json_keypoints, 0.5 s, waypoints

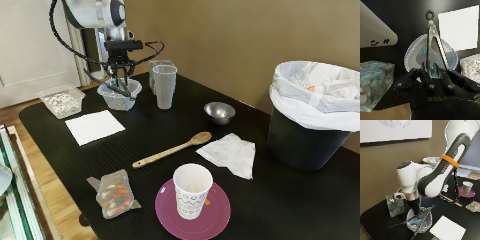R 506 313 98, -5 -13 -99, -97 24 2, 34. Camera 119 -489 498, 56 61 -56, 76 -65 5
{"arm": {"points": [511.7, 328.3, 216.5, 532.3, 306.4, 97.2, 479.9, 319.3, 98.1]}}

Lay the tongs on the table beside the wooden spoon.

{"arm": {"points": [517.2, 333.3, 206.6, 524.1, 316.4, 87.6, 504.5, 321.1, 87.5]}}
